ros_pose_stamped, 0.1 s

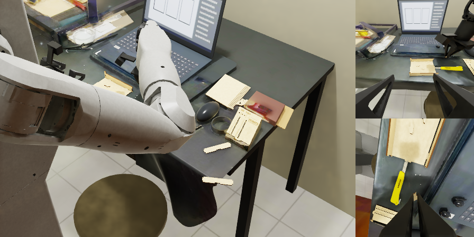R 593 94 52, -8 10 -99, 94 33 -4, 9. L 438 262 130, 92 3 -40, 3 -100 -1, 89. Camera -237 -768 1025, 55 48 -68, 65 -76 -1
right_pose: {position: {x: 0.5935, y: 0.0944, z: 0.0521}, orientation: {x: -0.579, y: -0.813, z: -0.020, w: 0.062}}
right_gripper: {position: 0.0086}
left_pose: {position: {x: 0.4375, y: 0.2622, z: 0.1302}, orientation: {x: -0.835, y: -0.010, z: -0.549, w: 0.013}}
left_gripper: {position: 0.0890}

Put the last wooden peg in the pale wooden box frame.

right_pose: {position: {x: 0.5766, y: 0.1578, z: 0.0657}, orientation: {x: -0.577, y: -0.814, z: -0.030, w: 0.057}}
right_gripper: {position: 0.0031}
left_pose: {position: {x: 0.4373, y: 0.2622, z: 0.1300}, orientation: {x: -0.836, y: -0.010, z: -0.549, w: 0.013}}
